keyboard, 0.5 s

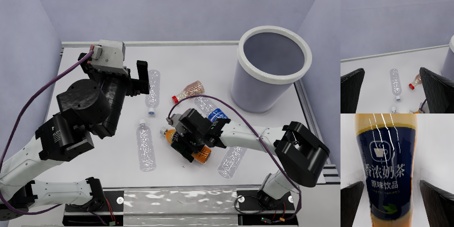R 77 916 367, -39 89 25, 55 0 84, 86. L -104 453 397, 15 -6 99, 99 2 -15, 85. Camera 945, 0 87 49, 100 0 0

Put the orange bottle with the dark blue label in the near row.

R> f5 k1 l1 x41
